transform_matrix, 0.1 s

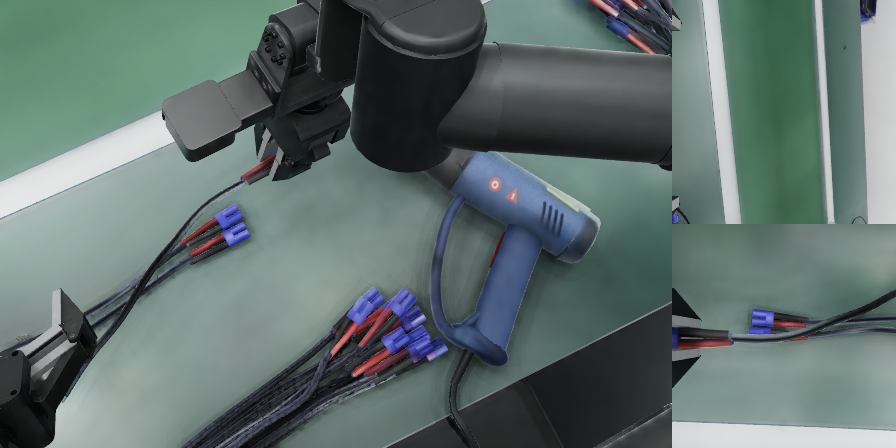R 420 -30 81, -4 29 -96, 99 11 -1, 16. L 356 227 222, 81 -11 -58, -13 -99 1, 107. Camera 162 33 845, 22 -11 -97, -44 -90 0
right matrix: -0.106 0.994 -0.039 0.420 0.951 0.113 0.287 -0.030 0.290 -0.007 -0.957 0.081; gripper: 0.016
left matrix: 0.576 -0.134 0.806 0.356 -0.071 -0.991 -0.114 0.227 0.814 0.008 -0.581 0.222; gripper: 0.107

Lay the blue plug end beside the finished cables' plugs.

right matrix: -0.040 0.999 -0.017 0.394 0.956 0.043 0.289 0.001 0.289 -0.005 -0.957 0.080; gripper: 0.000
